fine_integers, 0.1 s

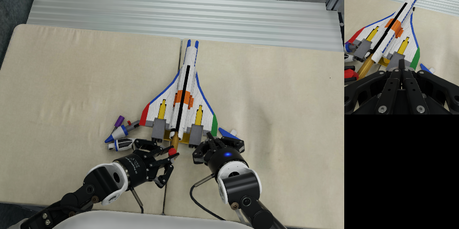R 376 -101 184, 70 24 -67, 33 -94 0, 0. L 336 -8 159, 53 -66 -53, 78 63 0, 21. Camera 98 -28 962, 39 3 -92, 8 -100 0
37605,-10142,18373,-27132,-4608,-12111,0,33591,-775,15858,9369,19603,-5181,2096

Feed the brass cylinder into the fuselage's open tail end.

37610,-10150,18374,-27129,-4605,-12116,0,34294,-857,15870,9379,19578,-5191,0
